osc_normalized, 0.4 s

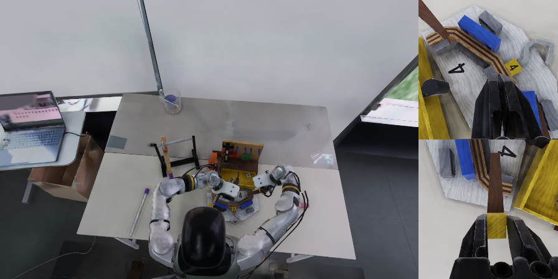R 290 -236 74, -12 34 -93, 95 32 0, 16. L 239 -105 74, -26 -59 -77, -91 41 -1, 0. Camera -90 -17 1136, 51 2 -86, 4 -100 0

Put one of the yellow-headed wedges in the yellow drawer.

[0.163, 0.182, -0.004, -0.004, 0.016, -0.399, 1.00, 0.000, 0.002, -0.006, 0.003, 0.002, -0.001, 1.00]
